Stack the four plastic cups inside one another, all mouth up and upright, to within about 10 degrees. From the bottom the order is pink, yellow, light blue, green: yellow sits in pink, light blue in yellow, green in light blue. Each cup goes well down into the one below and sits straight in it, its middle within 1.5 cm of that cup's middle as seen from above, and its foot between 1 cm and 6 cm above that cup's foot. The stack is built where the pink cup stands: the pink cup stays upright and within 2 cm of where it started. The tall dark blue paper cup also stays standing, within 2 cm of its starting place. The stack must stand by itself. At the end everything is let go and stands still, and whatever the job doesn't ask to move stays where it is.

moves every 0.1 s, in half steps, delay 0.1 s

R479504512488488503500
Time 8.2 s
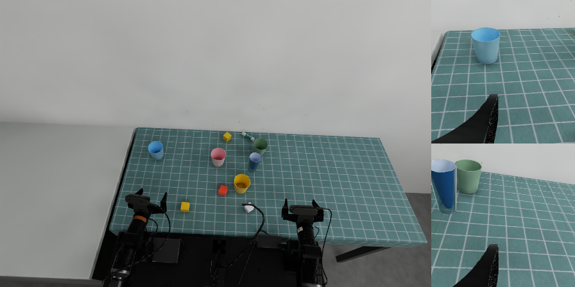C555 R588724337514537592598481493100 L436729348517536592599497483100

R458508522476476506500
R439506533468468507500
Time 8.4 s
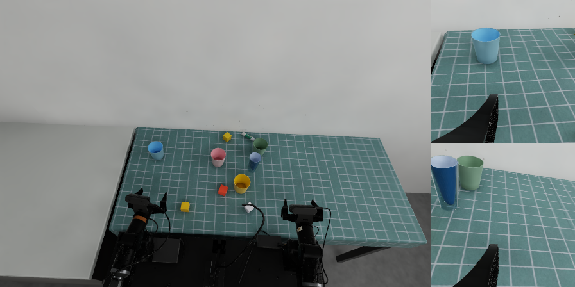C555 R586726338511541590598482497100 L436729348517536592599497483100

R429500540466464507500
R423502545464464505500
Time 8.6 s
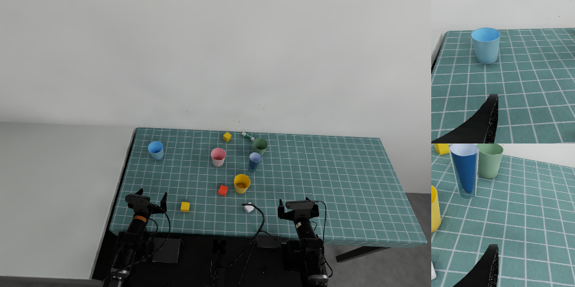C555 R581727340501551586599485508100 L436729348517536592599497483100

R420504549464466503500
R412506554462468501500
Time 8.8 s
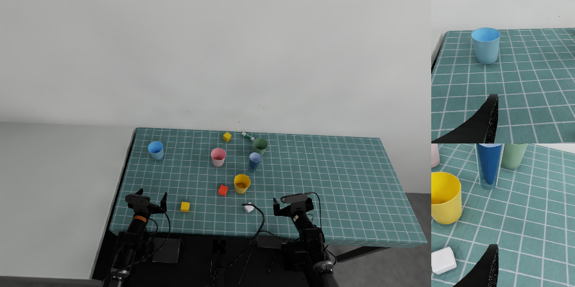C555 R575728343491561579597488521100 L436729348517536592599497483100

R404508556460470501500
R393512563460472497500
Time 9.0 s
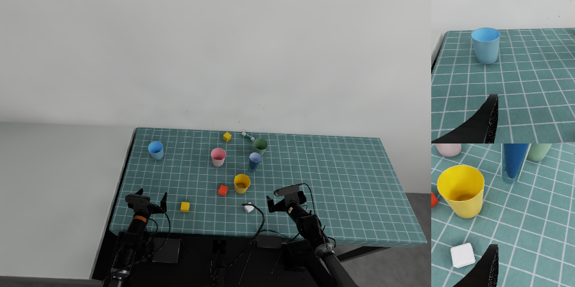C555 R567728347483570570595492531100 L436729348517536592599497483100

R381520566457472496500
R381522564464478497500
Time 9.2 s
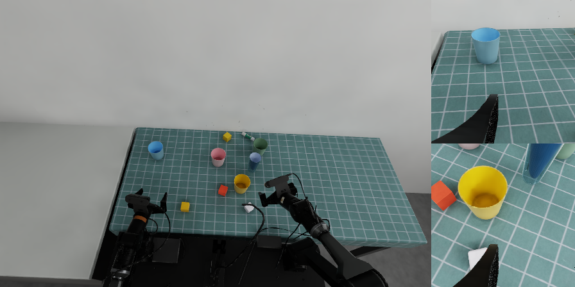C555 R559729353478577559592495540100 L436729348517536592599497483100

R389522559469482495500
R413520543480488496500
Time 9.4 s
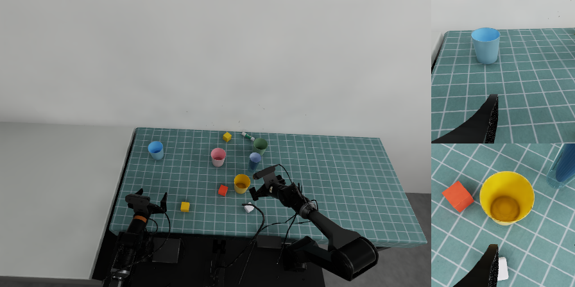C555 R549731359476584549588498547100 L436729348517536592599497483100

R435514534488492499500
R463510519492496501500
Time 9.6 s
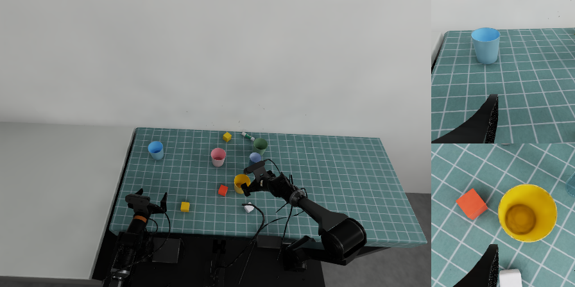C555 R542732362475587543587500550100 L436729348517536592599497483100

R483506509
R494502502
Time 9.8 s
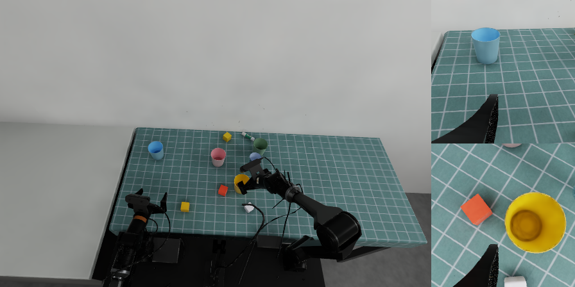C555 R539733364475587542586501550100 L436729348517536592599497483100

R496502500
hold
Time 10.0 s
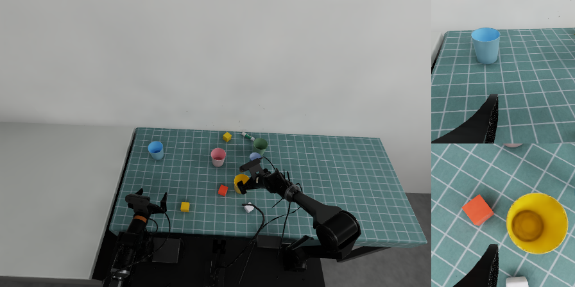C555 R539733364474588541586502550100 L436729348517536592599497483100

hold
hold
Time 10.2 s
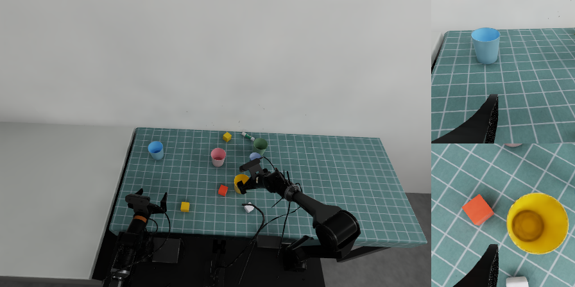C555 R539733364474588541586502550100 L436729348517536592599497483100

hold
hold
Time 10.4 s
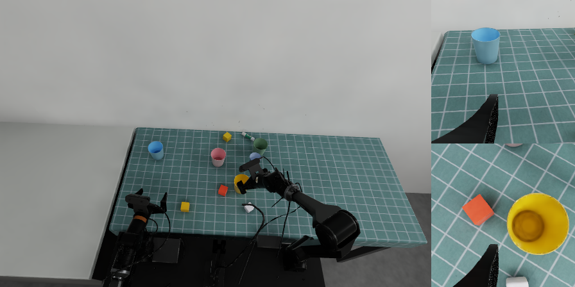C555 R539733364474588540586502551100 L436729348517536592599497483100

hold
R491524509500498500500
R481548518
R474566528
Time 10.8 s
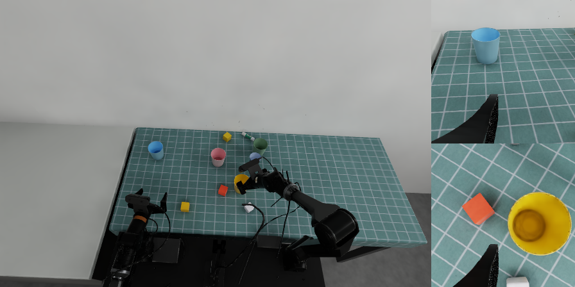C555 R538736365475588539586502551100 L436729348517536592599497483100

R475570534504498502500
R482560530
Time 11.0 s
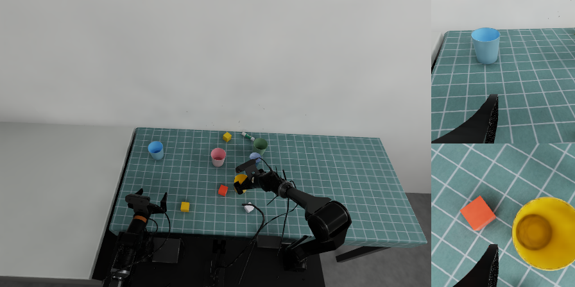C555 R536741367475588539585502552100 L436729348517536592599497483100

R488546523
R491530515
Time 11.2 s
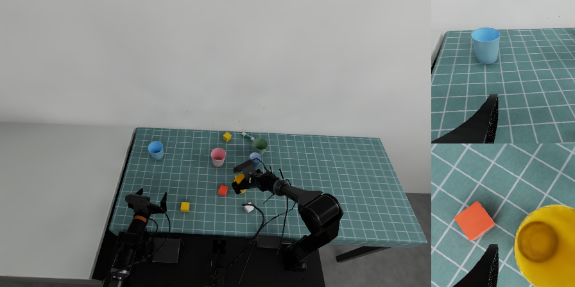C555 R534746370474588539585501552100 L436729348517536592599497483100

R495522510
R497510506
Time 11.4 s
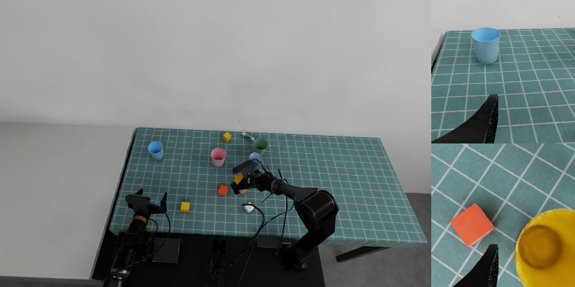C555 R534749371474588539585501552100 L436729348517536592599497483100

R498504504
hold
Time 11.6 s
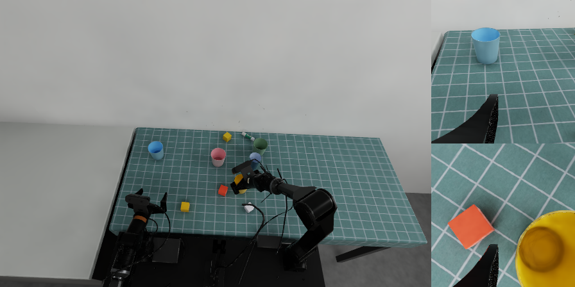C555 R533750371474588539585501552100 L436729348517536592599497483100

hold
R498500502502500500465
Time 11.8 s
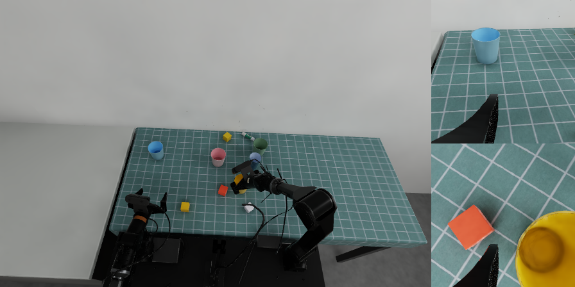C555 R533750371474588539585501552100 L436729348517536592599497483100

R498500502502500500465
R500500502500502500479
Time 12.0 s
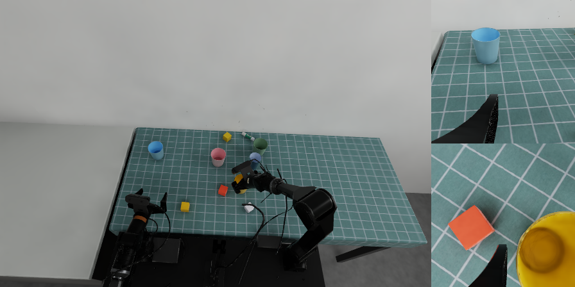C555 R533750371474588540585501552082 L436729348517536592599497483100

R500500502500500500489
R500500502500500500489
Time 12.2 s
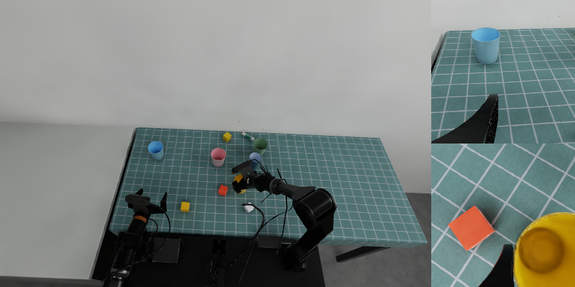C555 R533750371474588540585501552077 L436729348517536592599497483100

R500500502500500500489
R500480502
R500460502
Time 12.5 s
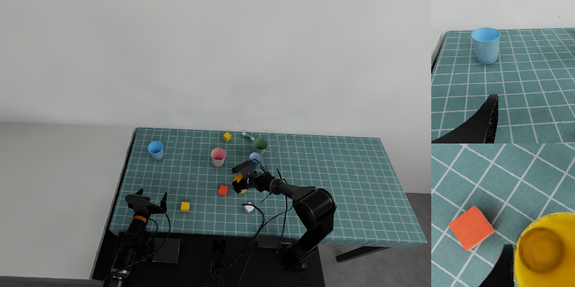C555 R533750371474588540585501552077 L436729348517536592599497483100

R495422506
R489390513
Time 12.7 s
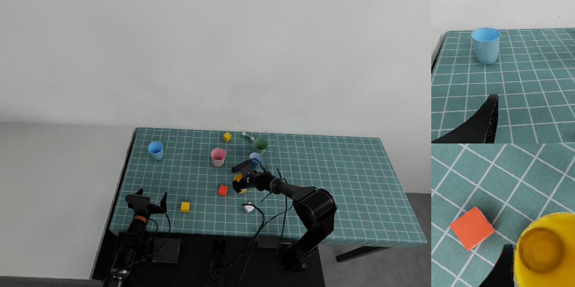C555 R533748371475588539585501552077 L436729348517536592599497483100

R471374537
R456374554500498500490
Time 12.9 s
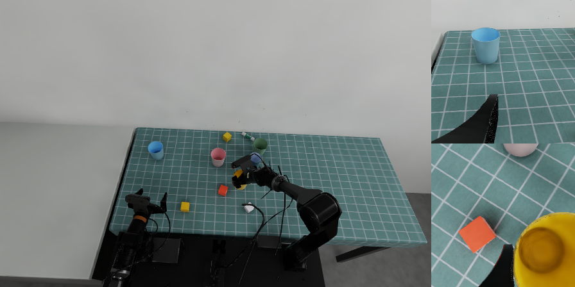C555 R531739374474588540585501552077 L436729348517536592599497483100

R440392573
R431418586498496498490
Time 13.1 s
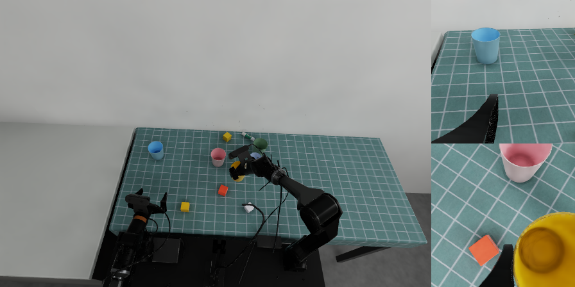C555 R527728380473587541585502553077 L436729348517536592599497483100

R431460586
R435486582
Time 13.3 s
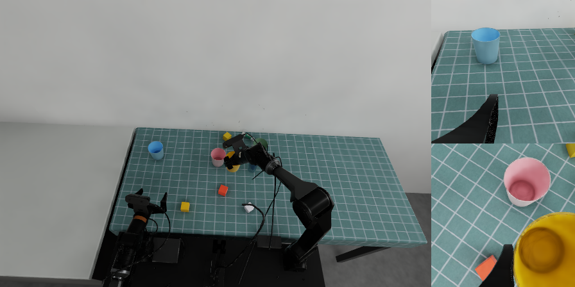C555 R520722388473587541584502554077 L436729348517536592599497483100

R449506562
R464512545
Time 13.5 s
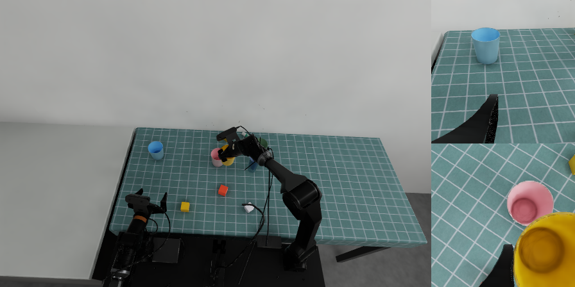C555 R514721396473587540584502554077 L436729348517536592599497483100

R482508522
R495500506
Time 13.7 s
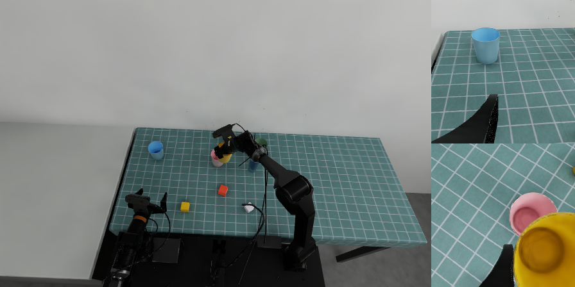C555 R511723399473588539584502554077 L436729348517536592599497483100

R500494500
R502492498
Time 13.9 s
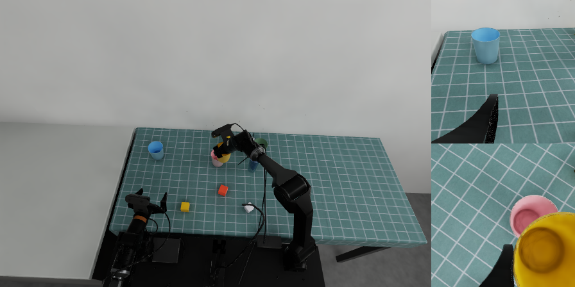C555 R511724400473588539584502554077 L436729348517536592599497483100

R502492498
R502494498
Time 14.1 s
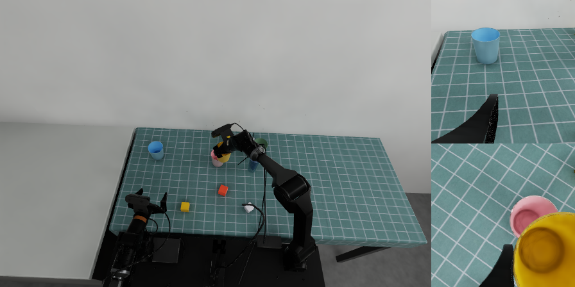C555 R511724400473588539584502554077 L436729348517536592599497483100

R502494498
R502494498
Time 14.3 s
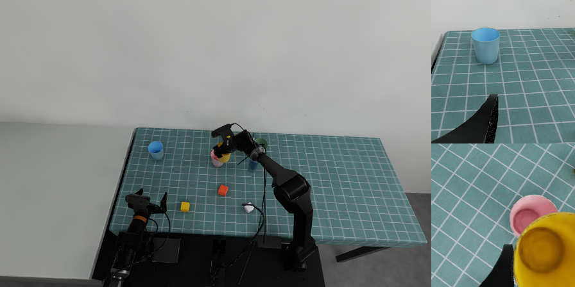C555 R511724400474588539584501554077 L436729348517536592599497483100

R502496498
R500496500
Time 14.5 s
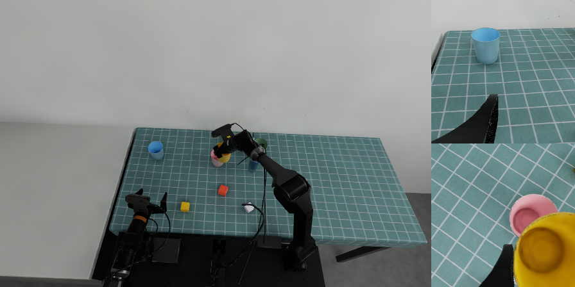C555 R511724400474589538584501554077 L436729348517536592599497483100

R500496500
R500496500
R500496500
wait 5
R488498523
R476500544500498500490
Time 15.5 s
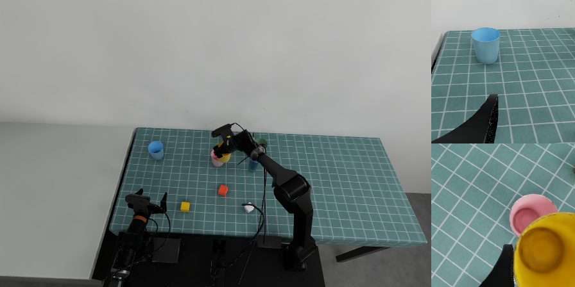C555 R511723400474588539584501554077 L436729348517536592599497483100

R470516553
R474538546
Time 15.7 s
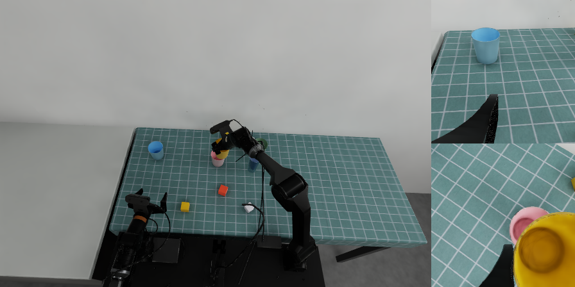C555 R508721404473587540584501554077 L436729348517536592599497483100

R484554527
R491558515
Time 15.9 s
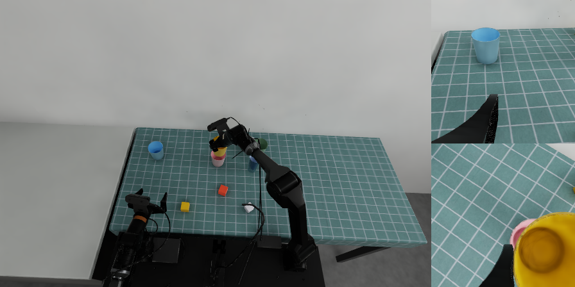C555 R506723408473588540584501554077 L436729348517536592599497483100

R497566508
R497574506
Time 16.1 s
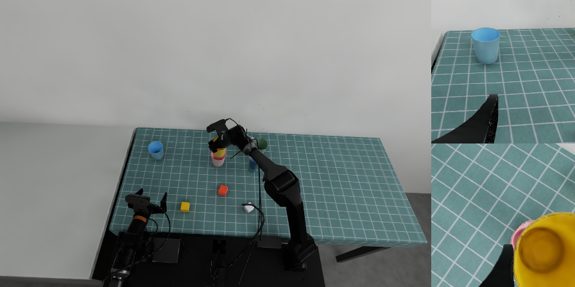C555 R505727408474588539584501554077 L436729348517536592599497483100

R498576504
R498572504
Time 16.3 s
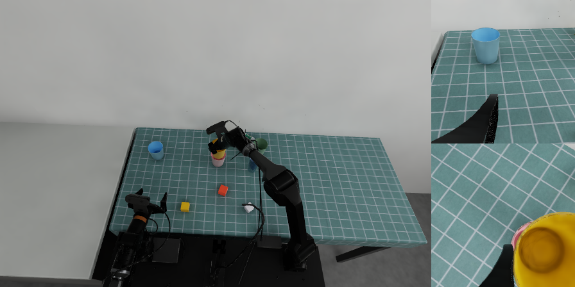C555 R505731409473588539584501554077 L436729348517536592599497483100

R498556504
R498544504
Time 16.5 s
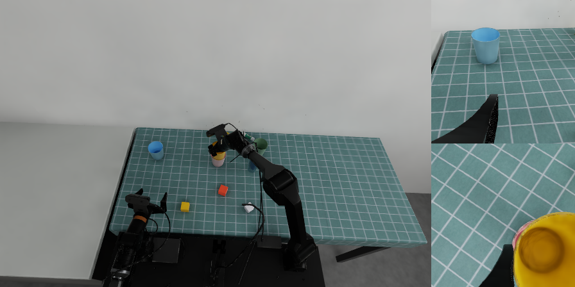C555 R505735409474588539584501554077 L436729348517536592599497483100

R500532502
R500526502
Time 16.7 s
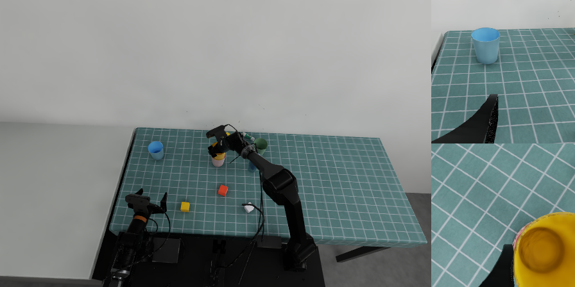C555 R505737409473588539584501554077 L436729348517536592599497483100

R500522502498498500524
R502522502498498500524
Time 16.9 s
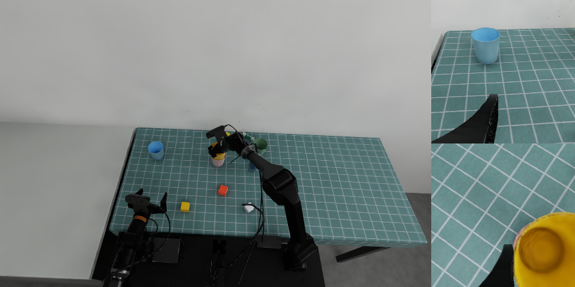C555 R505737409473588539584501555080 L436729348517536592599497483100

R502522500498498500515
R502522500
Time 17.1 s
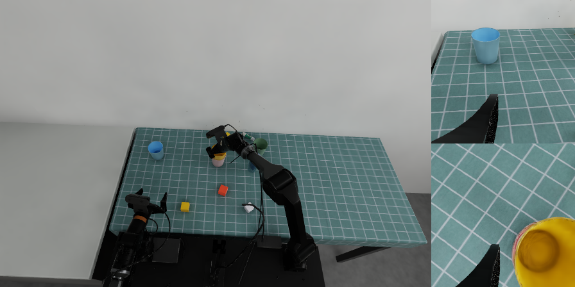C555 R505737409473588539583501555098 L436729348517536592599497483100

R504520500
R504514500
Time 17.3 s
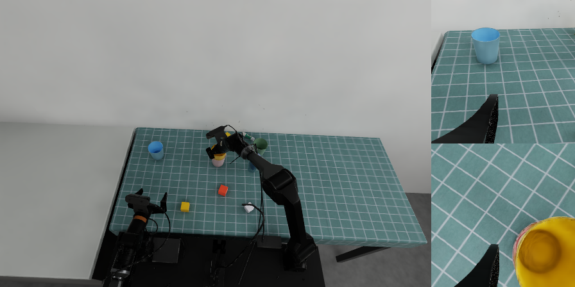C555 R505739409473588539583501556099 L436729348517536592599497483100

R502508502
hold
